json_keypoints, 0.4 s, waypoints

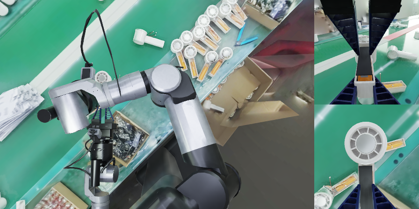R 429 -140 185, 21 -21 -96, -69 -72 1, 19. L 399 -111 154, 72 -70 -3, -70 -72 0, 23. Camera 213 -247 980, 4 -3 -100, -70 -72 0
{"right": {"points": [404.2, -114.8, 299.6, 442.9, -125.4, 184.8, 415.9, -153.8, 185.0]}, "left": {"points": [312.7, -27.4, 157.6, 383.7, -126.5, 154.1, 413.7, -95.6, 154.0]}}

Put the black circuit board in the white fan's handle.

{"right": {"points": [404.7, -115.9, 294.0, 436.9, -133.7, 179.3, 423.1, -148.1, 179.4]}, "left": {"points": [312.7, -27.3, 157.4, 391.6, -118.2, 153.9, 405.6, -103.9, 153.9]}}
